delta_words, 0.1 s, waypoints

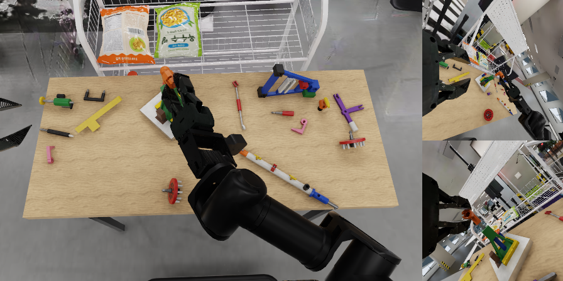R -92 643 423, -38 17 91, -58 72 -38, 27. L -400 603 305, 72 38 58, 39 46 -79, 44. Camera 846, 0 92 38, 100 0 0

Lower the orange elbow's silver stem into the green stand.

R right 1 down 15 tipaway 0 close 26 L right 0 tipaway 0 open 1
